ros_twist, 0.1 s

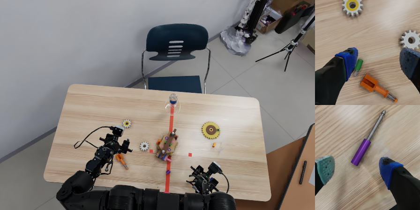R 184 -197 47, 39 -30 -87, -62 -79 -1, 51. L 304 244 151, 61 -20 -77, -29 -96 2, 49. Camera -28 50 1249, 44 3 -90, 9 -100 1

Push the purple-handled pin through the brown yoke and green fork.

right_twist: {linear: {x: 0.004, y: -0.004, z: 0.002}, angular: {x: 0.00, y: 0.00, z: 0.00}}
right_gripper: {position: 0.049}
left_twist: {linear: {x: 0.000, y: -0.016, z: 0.002}, angular: {x: -0.02, y: -0.01, z: -0.03}}
left_gripper: {position: 0.050}
